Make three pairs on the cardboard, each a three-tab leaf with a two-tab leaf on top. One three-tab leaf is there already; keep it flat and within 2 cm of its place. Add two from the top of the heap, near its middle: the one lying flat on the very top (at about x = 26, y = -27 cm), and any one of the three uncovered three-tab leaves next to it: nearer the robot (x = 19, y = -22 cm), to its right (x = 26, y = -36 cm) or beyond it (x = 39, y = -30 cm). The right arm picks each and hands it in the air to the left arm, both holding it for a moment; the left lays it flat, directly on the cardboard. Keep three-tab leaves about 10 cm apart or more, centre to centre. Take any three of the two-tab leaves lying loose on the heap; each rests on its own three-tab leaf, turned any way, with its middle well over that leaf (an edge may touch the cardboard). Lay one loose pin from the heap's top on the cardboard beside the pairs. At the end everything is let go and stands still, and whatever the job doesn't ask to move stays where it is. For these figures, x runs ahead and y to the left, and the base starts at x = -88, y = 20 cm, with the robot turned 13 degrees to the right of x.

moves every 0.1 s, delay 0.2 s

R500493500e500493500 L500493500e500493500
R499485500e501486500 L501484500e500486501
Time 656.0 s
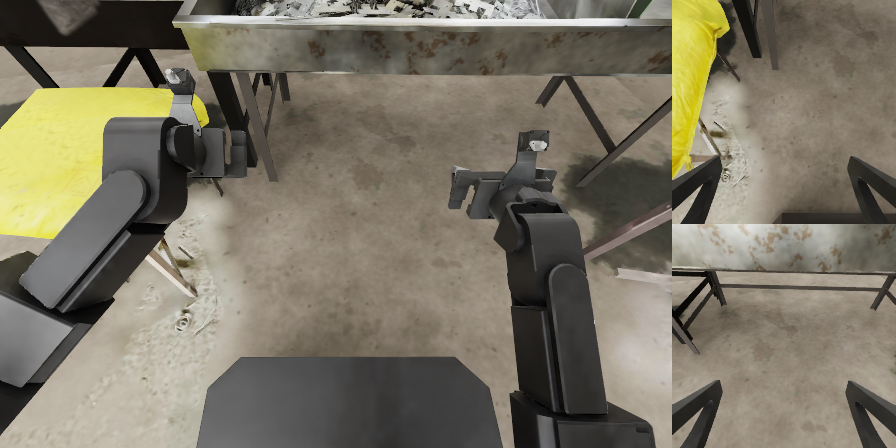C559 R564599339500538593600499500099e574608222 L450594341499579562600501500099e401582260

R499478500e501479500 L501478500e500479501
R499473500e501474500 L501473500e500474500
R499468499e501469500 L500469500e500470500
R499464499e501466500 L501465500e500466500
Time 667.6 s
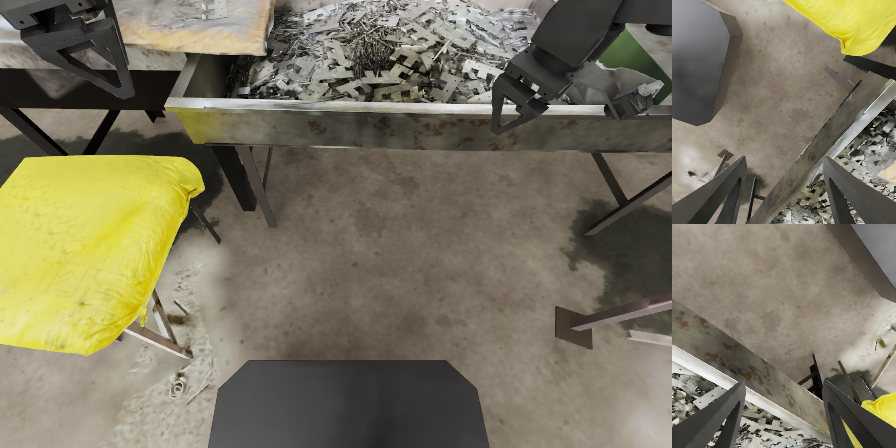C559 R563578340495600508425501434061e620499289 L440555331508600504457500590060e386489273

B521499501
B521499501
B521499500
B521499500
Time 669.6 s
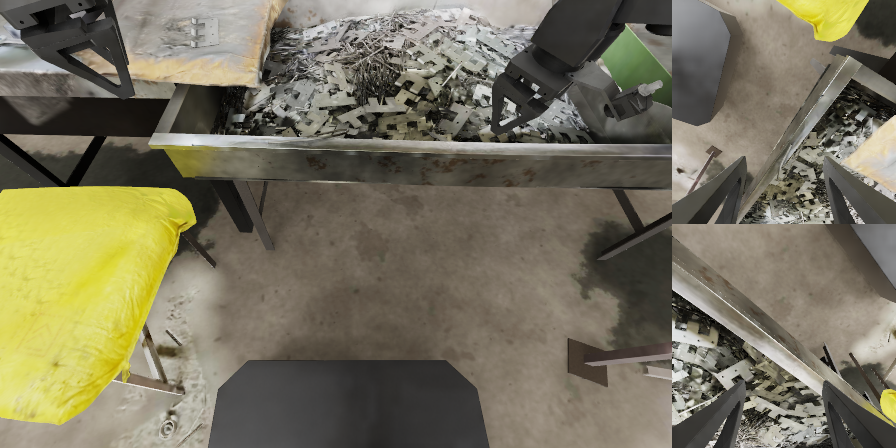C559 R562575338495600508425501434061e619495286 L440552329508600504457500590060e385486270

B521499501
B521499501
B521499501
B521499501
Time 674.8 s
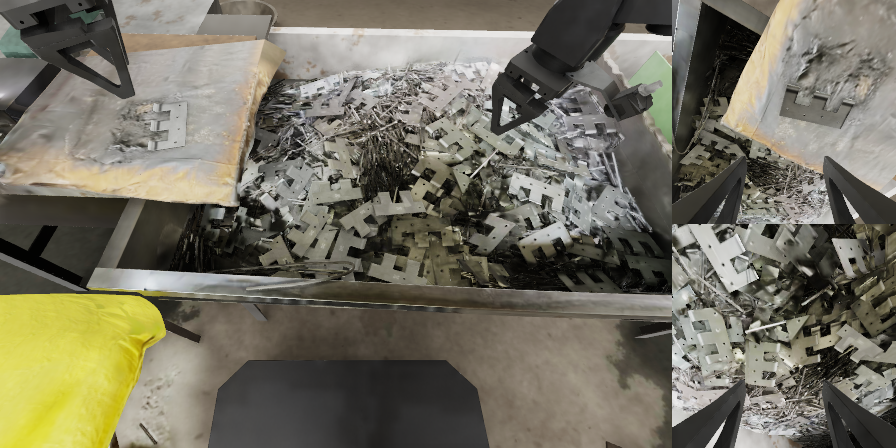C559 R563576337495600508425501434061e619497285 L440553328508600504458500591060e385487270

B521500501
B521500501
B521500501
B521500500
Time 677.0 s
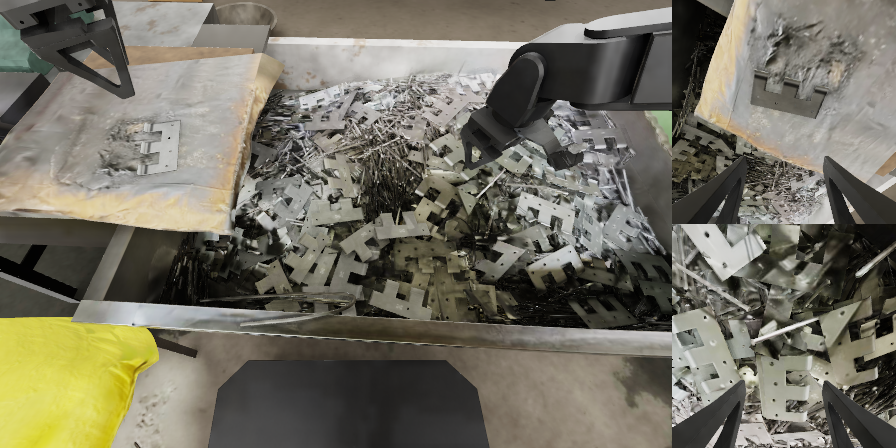C559 R567594341502600509416507446061e618507295 L444550331508600504458500591060e389484273

R497503501e499505502
R497500501
R496500500
R498498502
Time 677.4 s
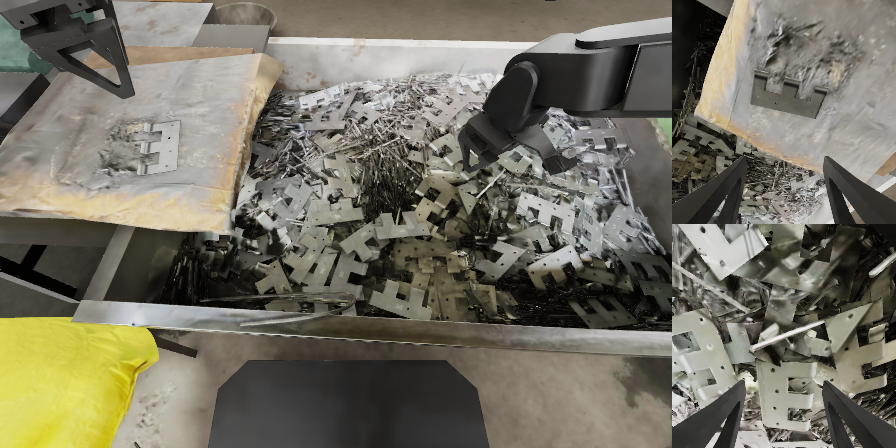C559 R567597341503600509416507446061e618509296 L444550331508600504458500591060e389484273

R497498502
R498498502
R498499501
R498499501
hold
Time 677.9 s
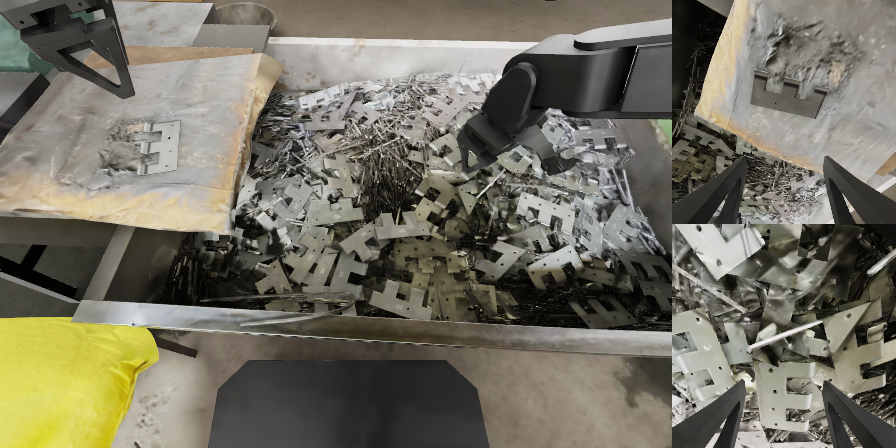C559 R566597341502600509416507446061e618509296 L444550331508600504458500591060e389484273

hold
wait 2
R500505499500500499500
R500511498500500497500
R500515497
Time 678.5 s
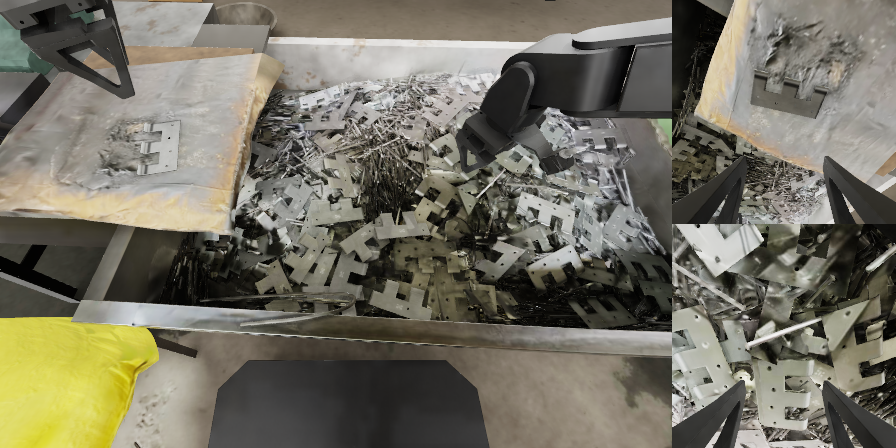C559 R566597342503600510416507446061e617510296 L444550331508600504458500591060e389484273

R500516498
R504514498
R505513498e502510499
R503508497e502508499
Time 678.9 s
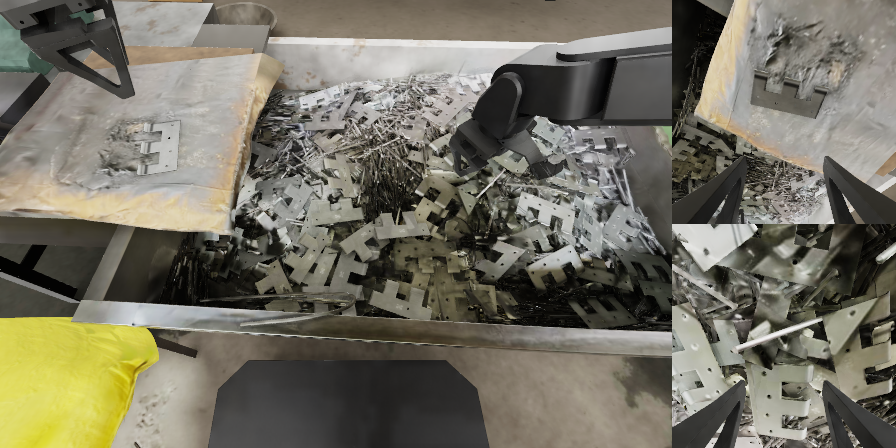C559 R565600342504599510417509446061e616512297 L444550331508600504458500591060e389484273

R501505497
hold
R501498500
R502499500
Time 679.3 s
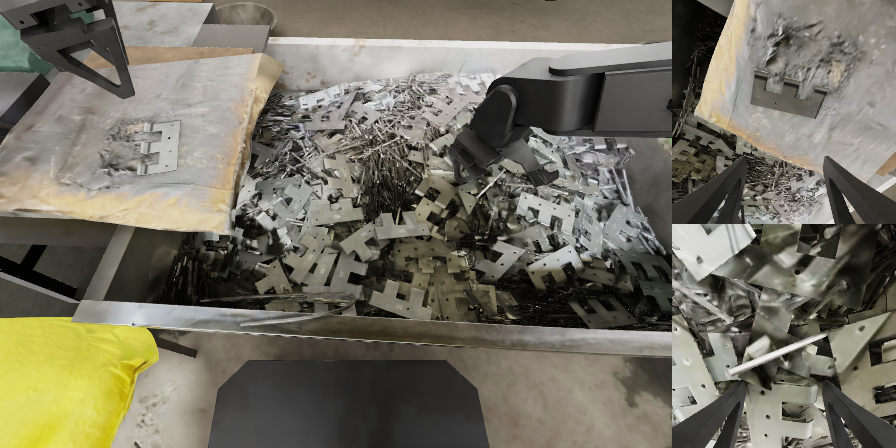C559 R566604342505599509417509445061e616514298 L444550331508600504458500591060e389484273

hold
R502499500
R502499500
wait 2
R500499500500500500483
R500498500500500500483
R499499499500500501491
R498499499500500501494
R499499498500500500494
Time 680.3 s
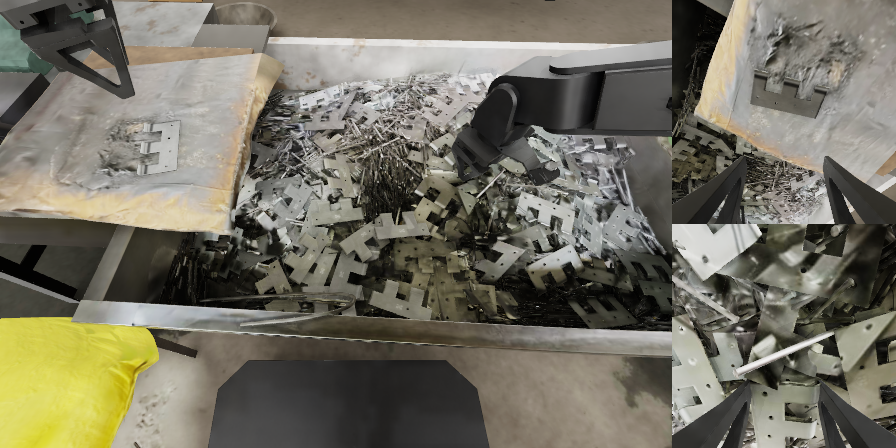C559 R567604342506599510416510446052e616514298 L444550331508600504458500591060e389484273

R499499498500500500494
R499490498500499500504 L507499504500503499516
R499481499500499500490 L515498508501506498516
R497468501501499501504 L523497513502509497510
R496459504502498501500 L530496515502512497500
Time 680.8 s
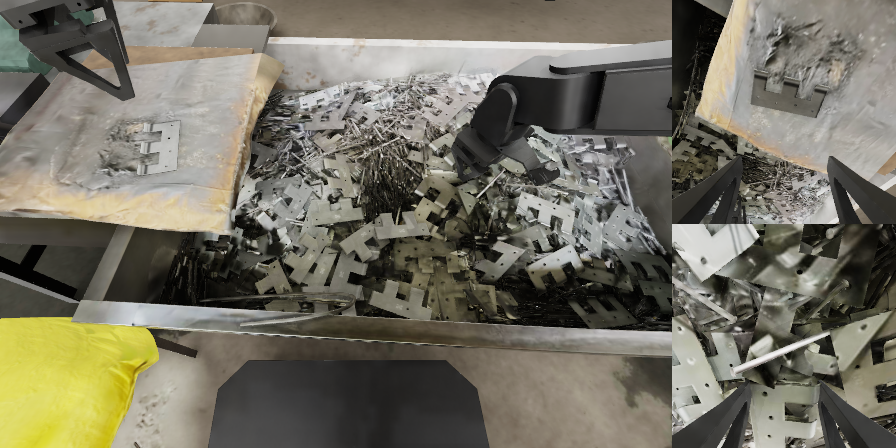C559 R566603341506599509417510445051e616513297 L445550331509600504460500592070e390484274

R485454506502493500490 L534496520503513497500
R475455506501489500490 L537496522503515497500
R459461508502483499490 L543496524504517496500
R443466510502477499490 L546495528504518495500
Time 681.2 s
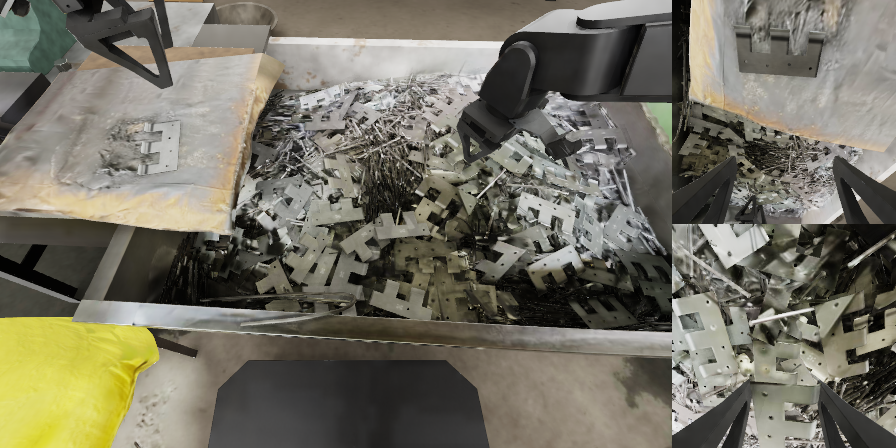C559 R563589342506599508420510440051e616506297 L457549337515599505477499597075e397484283

R437470510501474499490 L545496526503517495500
R441471514502476498490 L542496527504515495500
R449472518503480498490e453473518 L535503520503511496500
R451473517503482498490e452472515 L530511517502507497500
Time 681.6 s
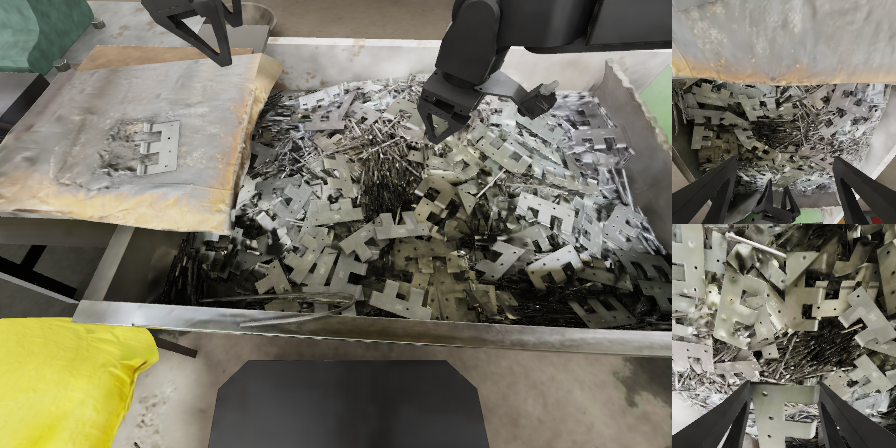C559 R542578342503600508446509417051e604499303 L475548346523597505505494600075e410485295

R461476516503484497490 L522516508500504498500
R466483514502487498490 L516518504
R473486512502491498490 L510513502
R474484512502492499490e468481503 L509509500
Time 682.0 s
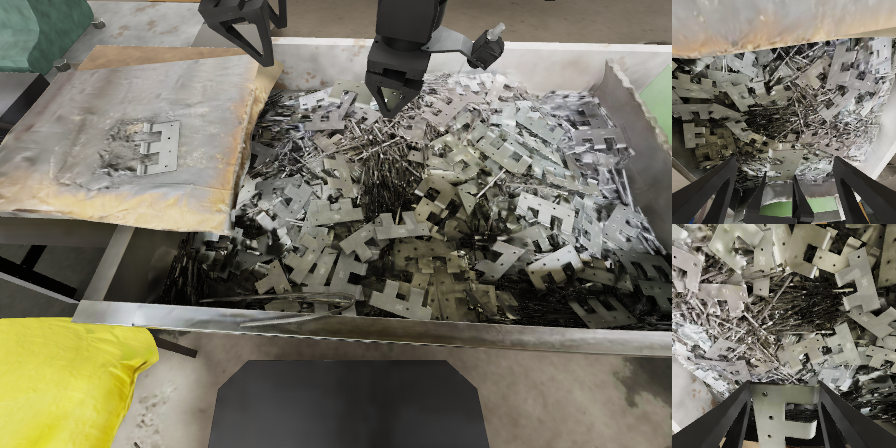C559 R523569345502599511472511405051e589491308 L485552351527596504514492599075e418489302

R479485510502494500490e473480501 L506504500
R489488512503496497490 L504501500
R497496508 L503500500
R500499507 L503500500
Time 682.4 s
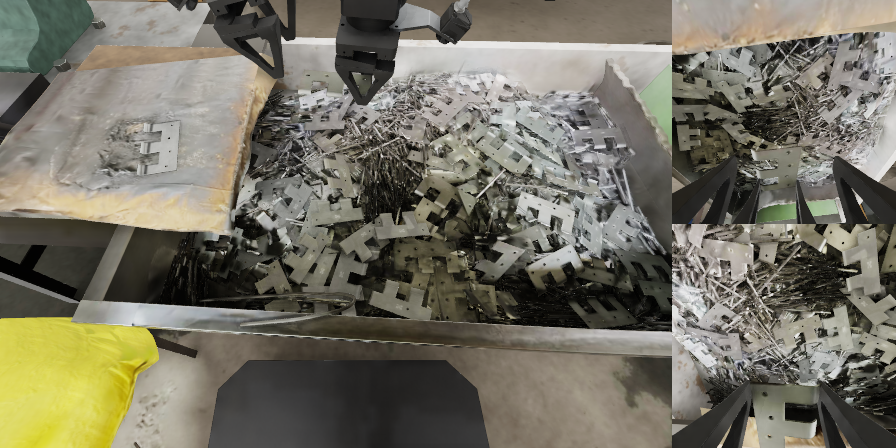C559 R514564346501599512485512402051e579487310 L487556351527596504513492599075e419491303

R501499505 L503500500
R501500504 L503500500
R500499503 L502500500
R499498502
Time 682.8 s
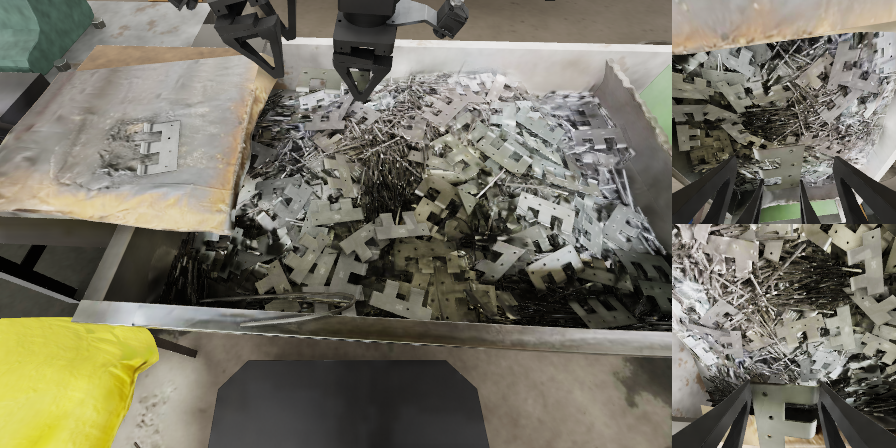C559 R513564348502599512486512402051e578487310 L487556351527596504514492599075e419491303

R499498502
R500498501
hold
hold
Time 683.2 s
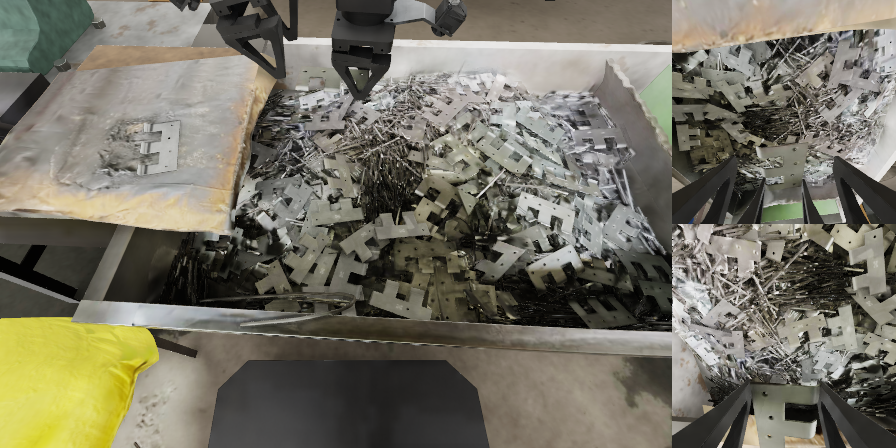C559 R513564348502599512485513402051e577486310 L488556351527596504514492599075e420491303

L504504500
L508509499
L512514497498500500500
L513515496
L511513497498500499500
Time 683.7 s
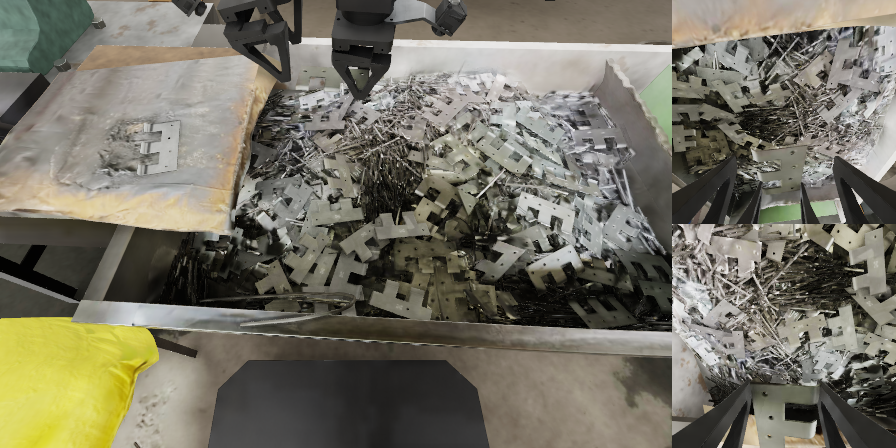C559 R513564348502599513485513402051e577486310 L490558352527596505513492599075e421493304

L507512498
L504508499
L505505499499500500500
L503502500
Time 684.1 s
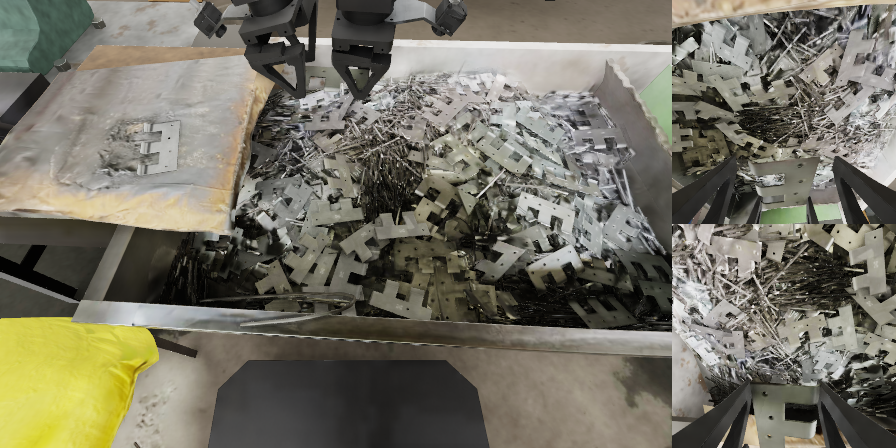C559 R513564348502599513485513402051e577486310 L494563351527596503513494599075e423496306

hold
hold
hold
L499500500500499500462
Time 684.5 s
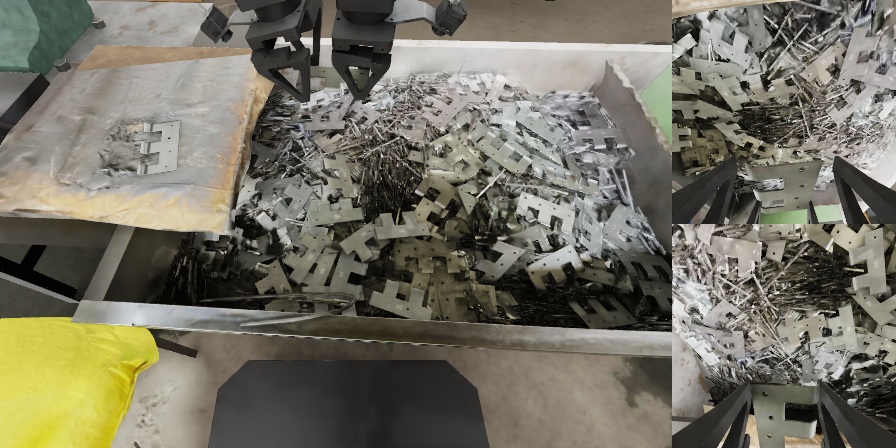C559 R513564348502599513485513402051e577486310 L495564351528596502513494599075e424496307

L499499500500499500462
L499499499499500500476
L499500499499500500487
L499499500500500500487
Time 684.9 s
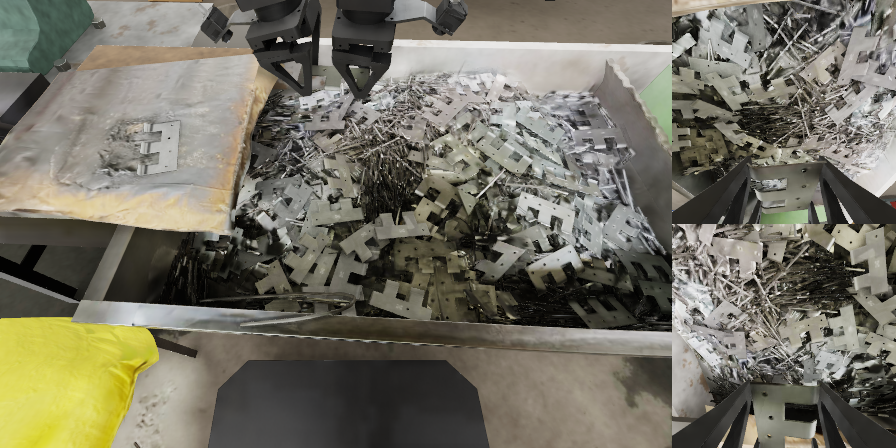C559 R513564349502599513485513402051e577486310 L495564351528596502513494599051e424496307

L499499500500500500487
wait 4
R500500500500500500516
R500500500500501500516
R500500500501501500512
hold
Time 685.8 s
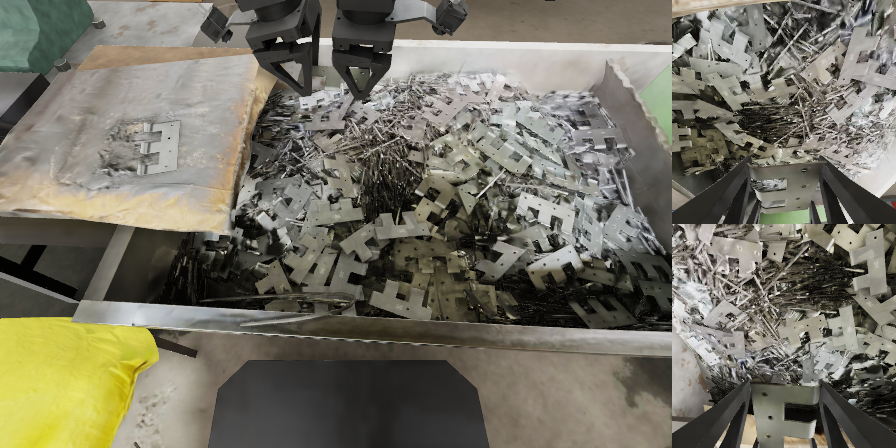C559 R513564348502599513486513402054e577486310 L495564351528596502513494599051e424496307

hold
hold
hold
R509498498
R518497497
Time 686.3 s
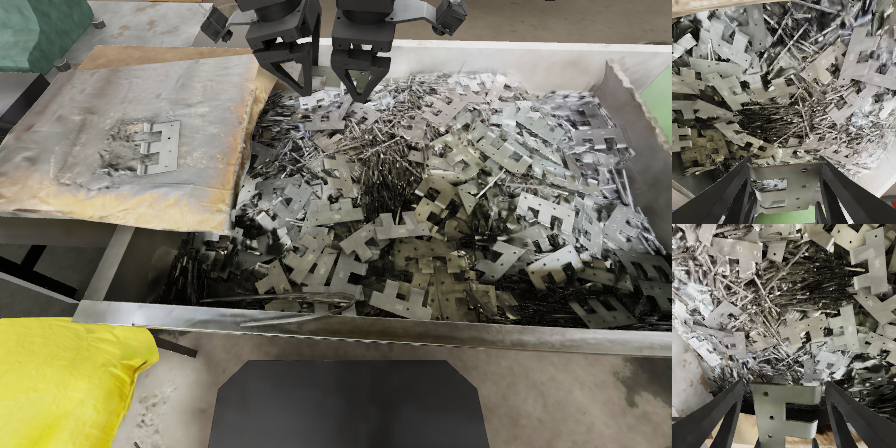C559 R513564348502599513484513402065e578486310 L495564351528596502513494599051e424496307

R531496498500502500500 L491499502500497500490
R540497499500504501500 L481499504500495500490
R547503498501506501500 L468500506500492500490
R550508496501508501500 L459500507500490501490
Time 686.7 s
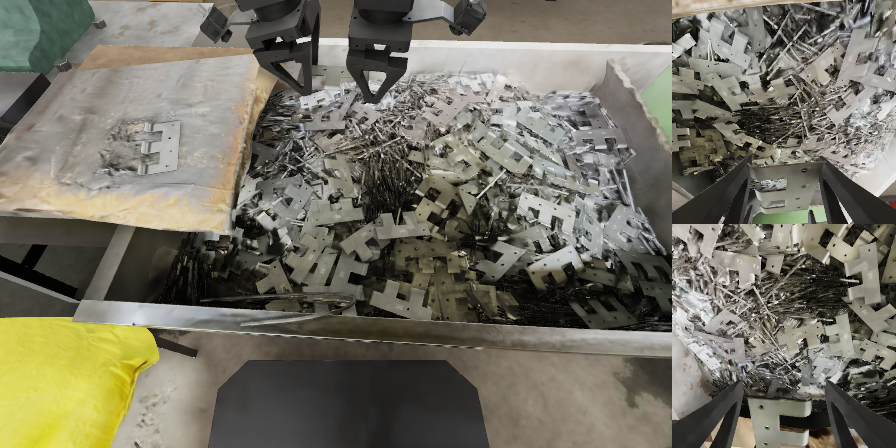C559 R520563347502599513484513402065e583485308 L494564351528596503511494599051e423497306

R555516495500511502495 L452500508500489501490
R558520496501513503495 L449498508500488501490
R562524494500514503500 L441497511501486501490
R561528491499515503500e551527476 L436497513501484501490
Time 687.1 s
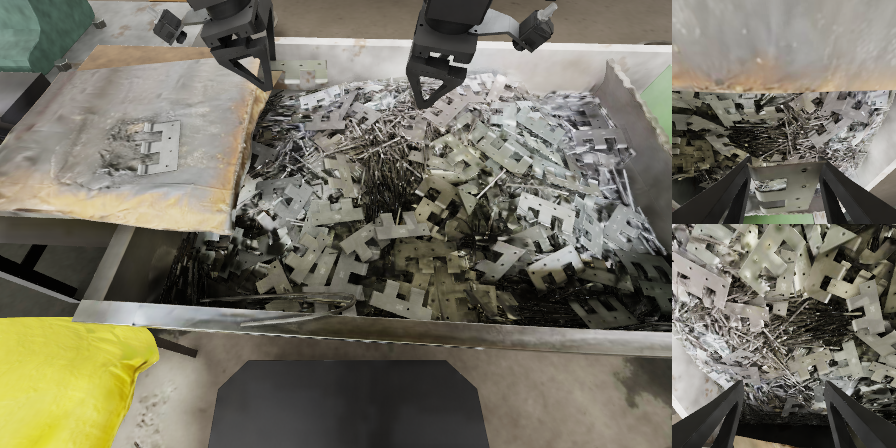C559 R536565347501599515474514404064e597486303 L480565354527596506499494600051e415497302

R561531491498515503500e548532474 L436498514501484501490
R557530491498515506500 L437498515501484501490
R557523496501515505500 L446502513501486501490
R558522496501515504500 L453507511501488501490
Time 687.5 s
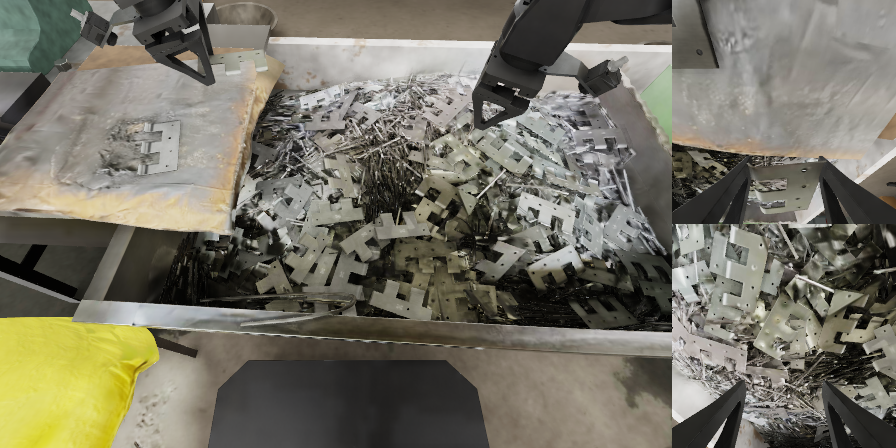C559 R563575345500599516452514413061e618495292 L454565359524596512478493597051e403497294

R556527495499515503500 L469517507500492501490
R555530496499514502500e524523476 L479525504500495501490
R543535501499511500500e514525488 L489526499
R529537503499509501500 L493519498
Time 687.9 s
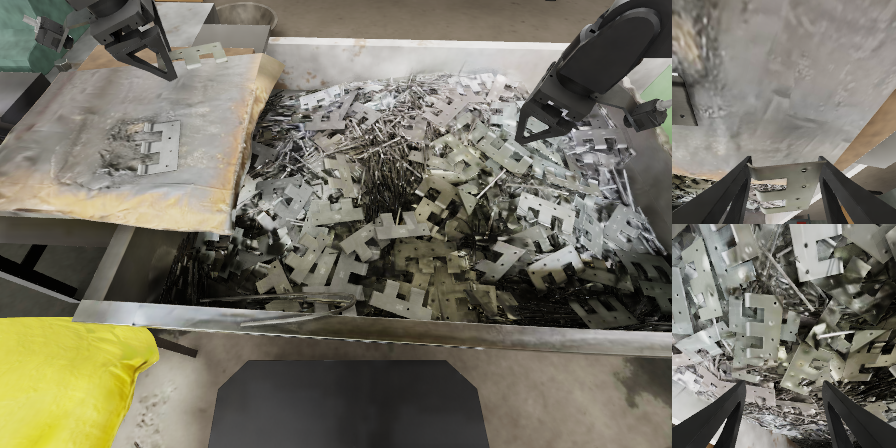C559 R582582344496598518438512423061e629500282 L440568363522596517465491593051e398498290

R514531507500505500500 L494508500
R508528507 L495503500
R503523505 L495502500
R500519504 L495502500
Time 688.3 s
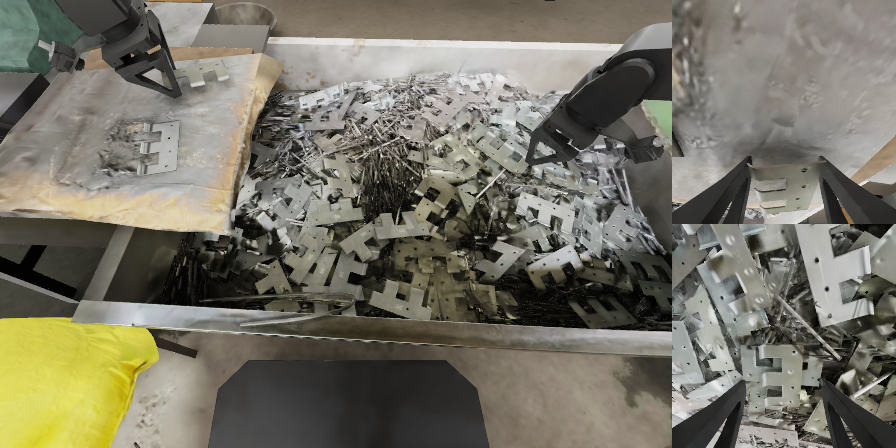C559 R592595345496598518431511429061e632507281 L439573363521596516464492593051e398501291

R501512503 L495502500
R503508502 L495502500
R503506501 L496502500
R503506501 L497502499
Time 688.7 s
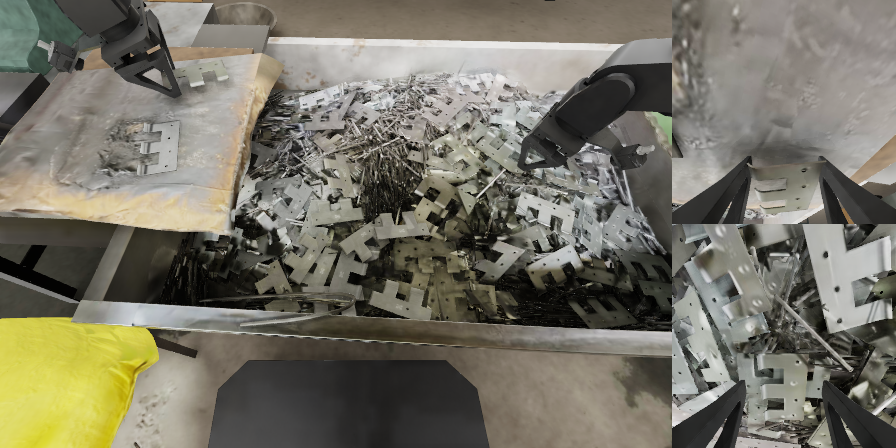C559 R591599346496598519431511429061e631510283 L439573363521596516464492593051e398501291

R502506501
R502506501
R501504500
hold
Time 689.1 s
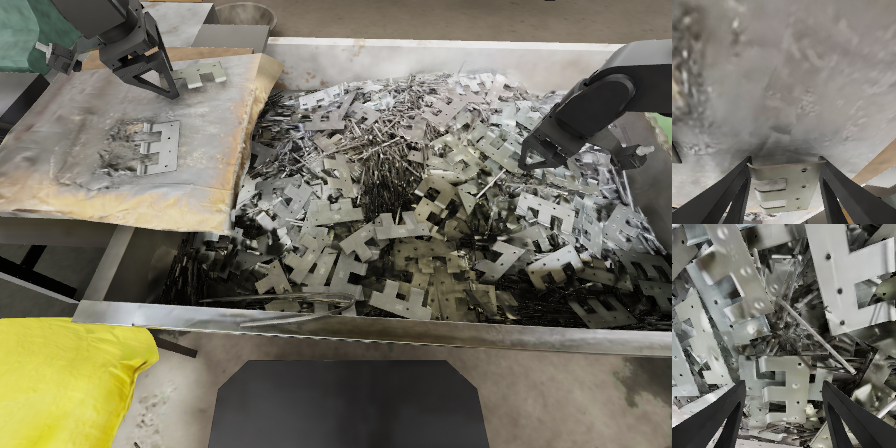C559 R592599346497598518430511429061e630510283 L438574363521596516464492593051e398502291

hold
hold
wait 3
R499505501 L501499500500500500514
R498511502500499501500 L500499500500500500512
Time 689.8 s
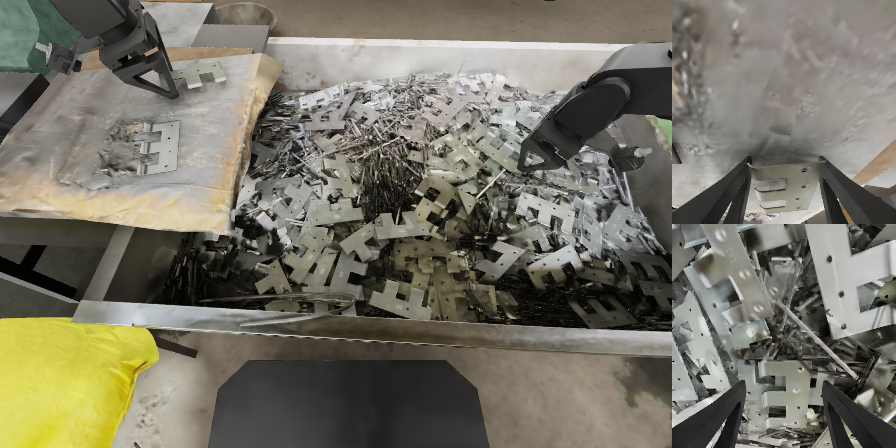C559 R592600346497598518430511429061e630511283 L437574363521596516464492593051e398502291

R498514501 L500490500500500500523
R501513501 L500481500500500500515
R502510501 L503468501500501499509
R502508501 L505458502
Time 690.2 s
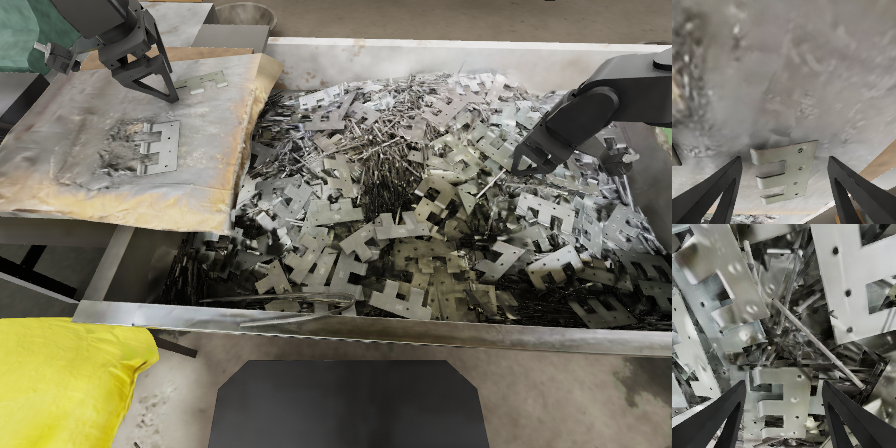C559 R591604347496598518431510429061e629513285 L437574362520597516463492593071e398501291

R502505499 L514454501502504499500
R502502499 L524454497501508499500
R501501498 L542462492500514499500
R501501498e502504498 L559470490500519500500
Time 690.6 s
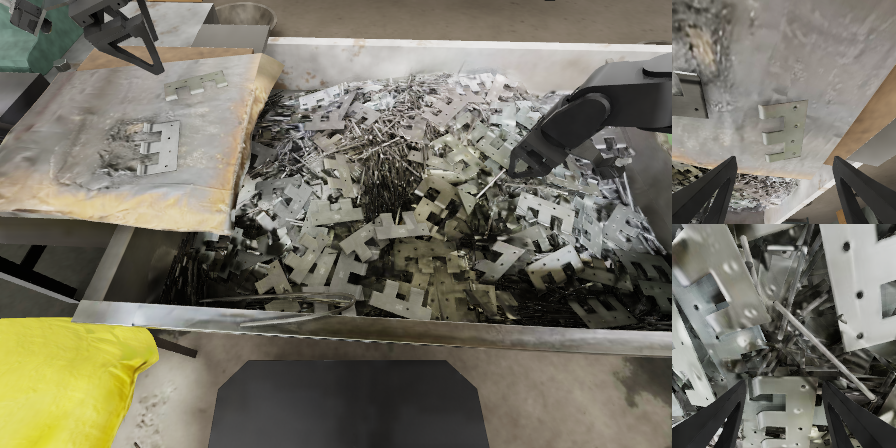C559 R591606348496598519431510429061e628514286 L438559362521597515465493593075e399495290

R501501498e502504498 L570482486498521500500
L570486485499521499500
R501498500 L565488485499521499500
R501499499 L560487486499519499500
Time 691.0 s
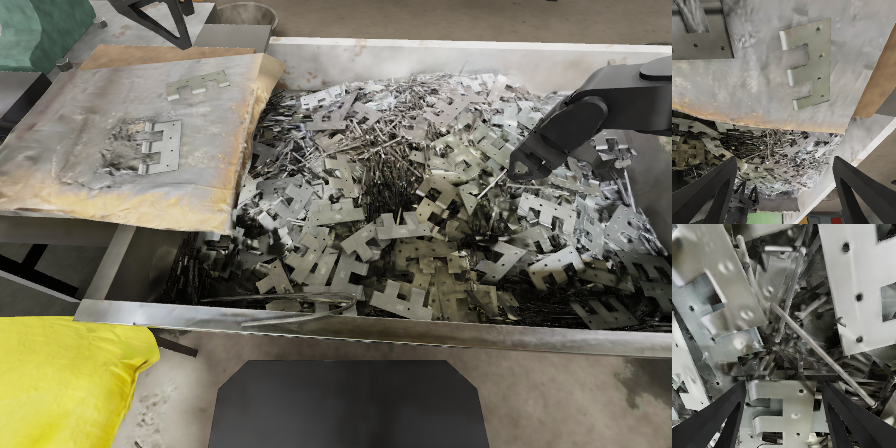C559 R591607347497598518431511428061e628515286 L458551358524597508487495599075e406489294

R501498500 L553493490500515499500
L546500492500512499500
L533509494500507499500
L524517496500504499500
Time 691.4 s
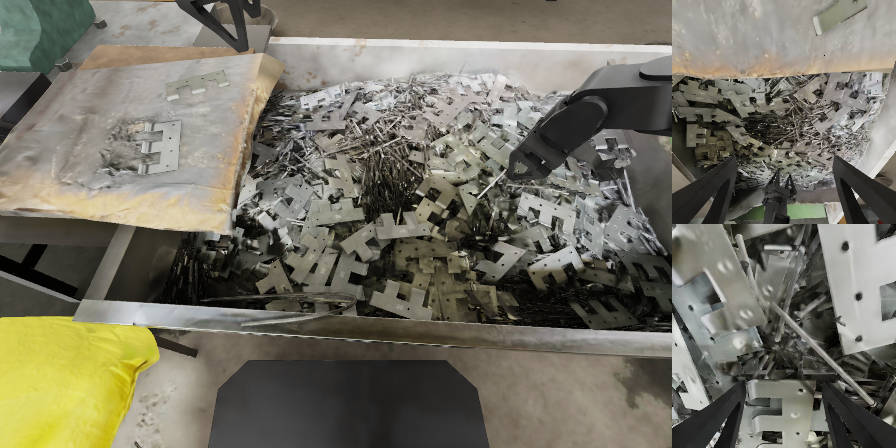C559 R591607347496598518431510428061e628515286 L479549354525597501509497600075e417488301

L517515495
L515509495
L513501496
L509498496
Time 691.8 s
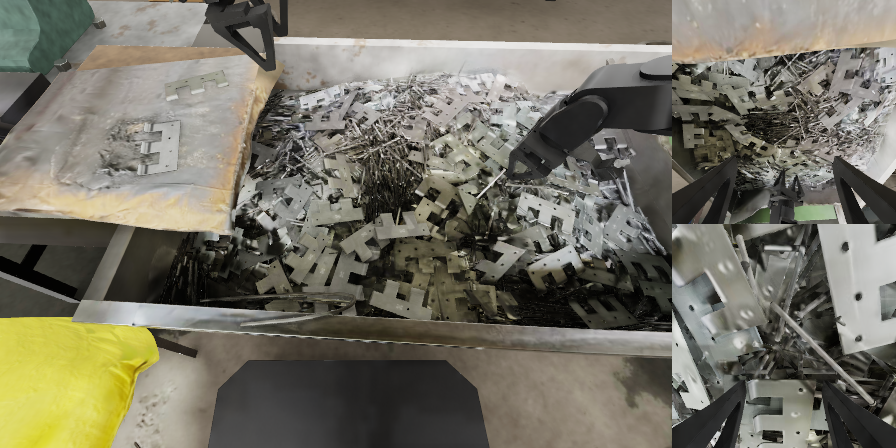C559 R591607347496598518431510428061e628515286 L485555353525597500512497599075e421491304

L508497496
L508497497
L507497497
L507497497
L506498497
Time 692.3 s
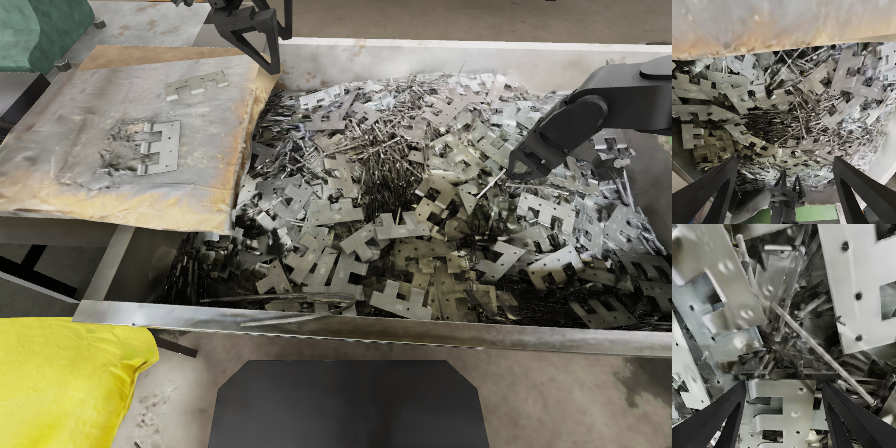C559 R591607347496598518431510428061e628515286 L486556353525597500513497599075e421492304

L504498498
L502499500
hold
hold
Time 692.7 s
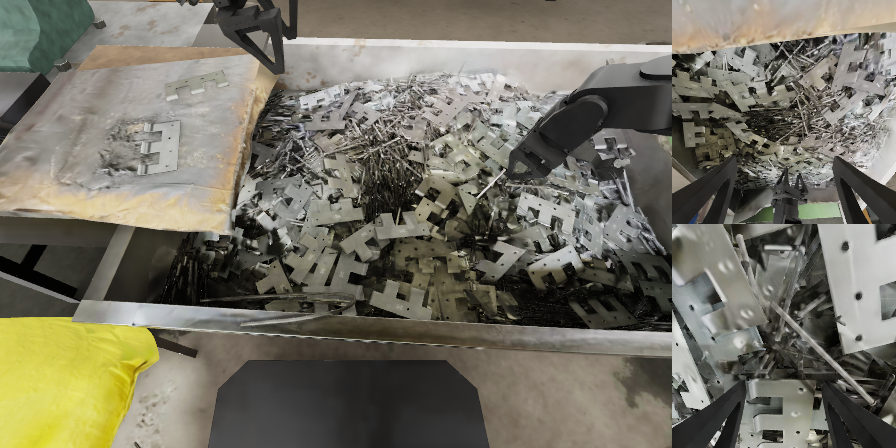C559 R591607347496598518431510428061e628515286 L487555352526597499514497599075e422492305

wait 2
R500500500500500500477
R501499500500500500477
R501500499500500500487
R501500500500500499487
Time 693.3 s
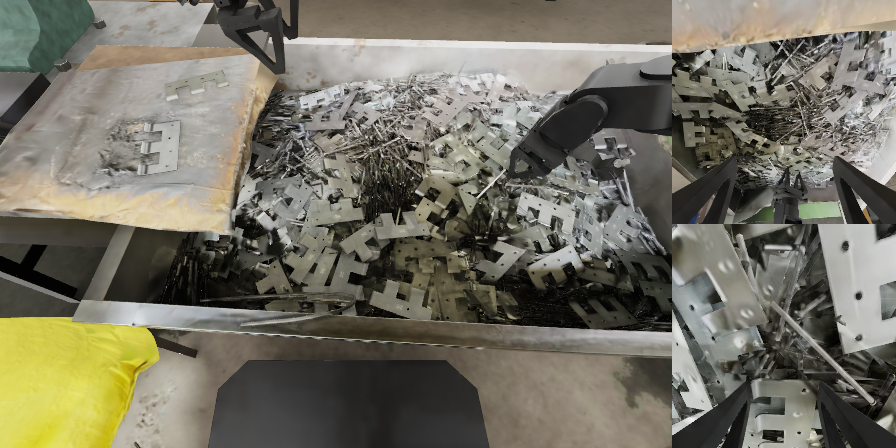C559 R591607347496598518431510428051e628515286 L488555352526597499515497599075e422492305

R501500500500500499487
R500491500
R500481499
R498468501
R491457504502498501490
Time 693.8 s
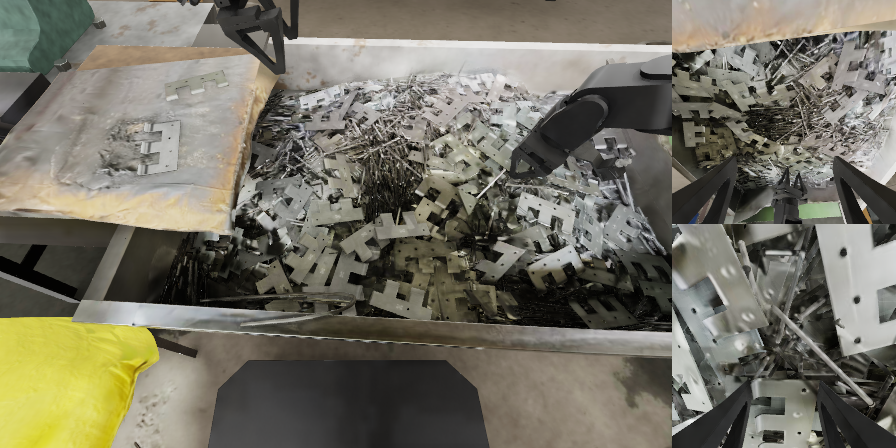C559 R592607347498599517431510428051e629514285 L488555352526597499515497599075e422492305

R476453506502494502490
R465454504500493501490
R450461504500489500490
R435467506500485500490
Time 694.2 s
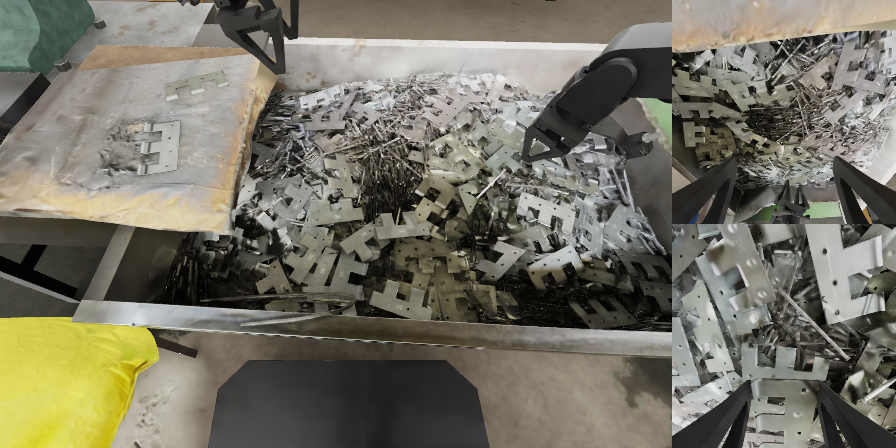C559 R590594346498599515432510427051e629509284 L488555352526597499515497599075e422492305

R424472504499483500490
R426473503499483499490
R430473503499484499490
R431472503499485499490e460488529
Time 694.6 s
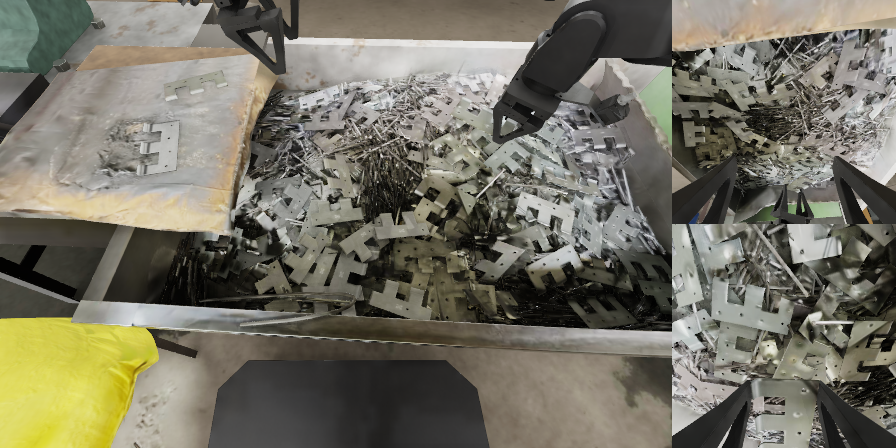C559 R570584347498599511444508417051e622504291 L488555352526597499515497599075e422492305

R431472504499485499490
R432473505500486499490
R439473508501488499490
R443474507500488499490e449475519
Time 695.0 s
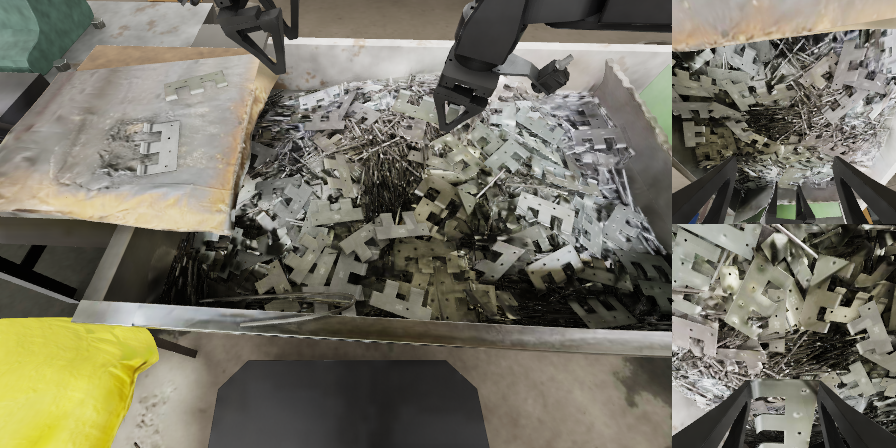C559 R545576346498600506462505408051e607501302 L488555352526597499515497599075e422492305

R451477507500491499490e451473514
R459480509501492496490
R467487505500493497490
R472490505500495498490
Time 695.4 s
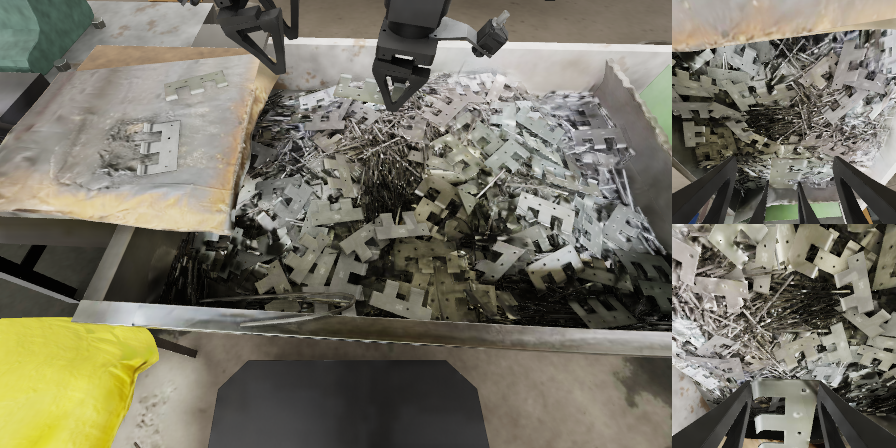C559 R524567347498600504477504403051e590494309 L488555352526597499515497599075e422492305

R478489504501497499490e471480502
R482489505501497499490e473477499
R492490505502498497490
R496496504
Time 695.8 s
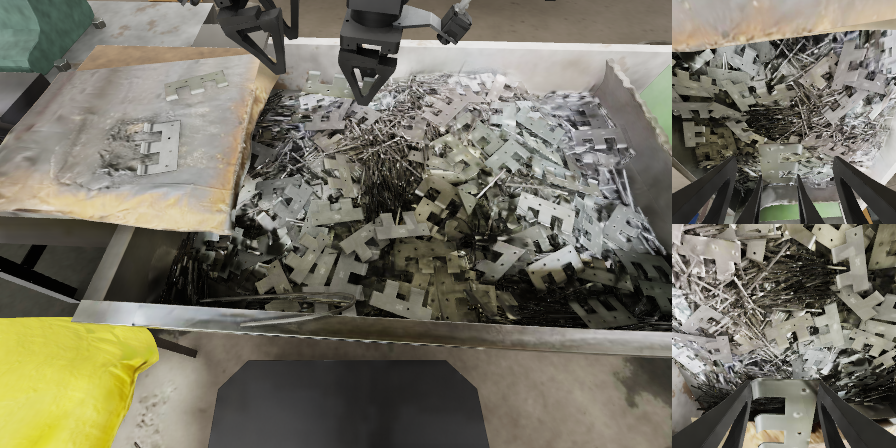C559 R514565347498600502484501401051e580491311 L488555352526597499515497599075e422492305

R499499501
R498499501
R498499501
R498499501
R497497501
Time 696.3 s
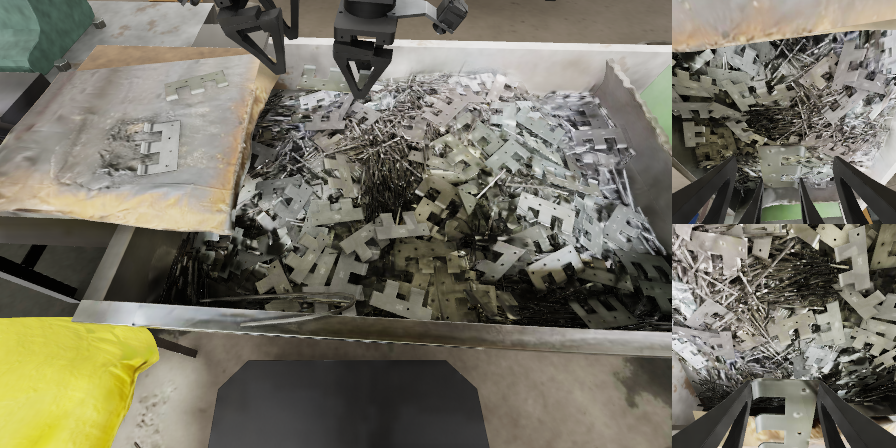C559 R513564348499600503485502401051e577488311 L488555352526597499515497599075e422492305

R497496501
R498497501
hold
hold
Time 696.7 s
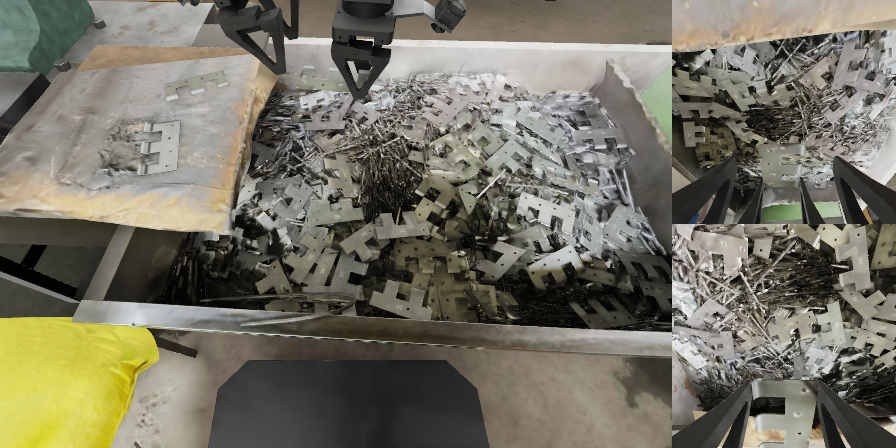C559 R513564348500600503485503401051e577488311 L488555352526597499515497599075e422492305

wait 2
L503504499
L507509498
L511514497499501500500
L514516494498503500500
L515514494499503499500
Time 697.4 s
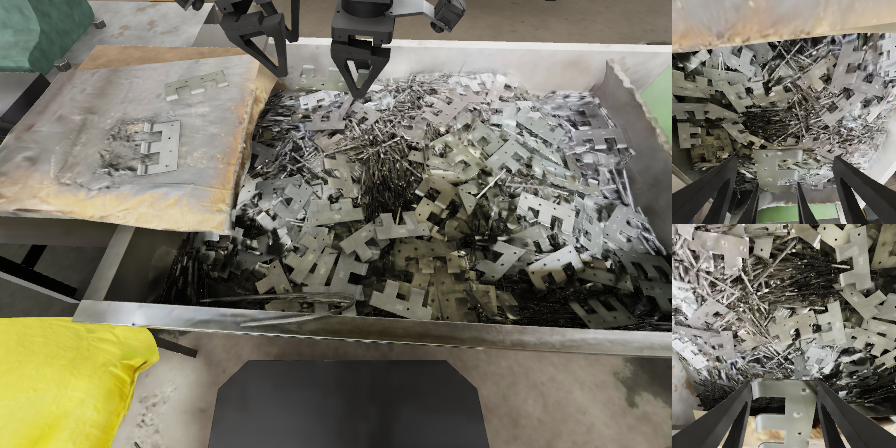C559 R513564348500600503485503401051e576488311 L488558353526597500513496599075e422493305

L512510497
L509506497
L508505496
L506503496
